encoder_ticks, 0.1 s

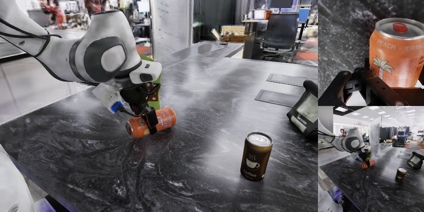R joints -2 -27 10 -160 -2 146 26, 408 38 28, 21 -8 -97, 29 96 -2, 67. Camera 18 -372 390, 66 60 -46, 66 -75 -4
2027,1737,2166,227,2024,3704,2342,67

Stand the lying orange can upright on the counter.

2039,1761,2110,375,2067,3476,2267,27
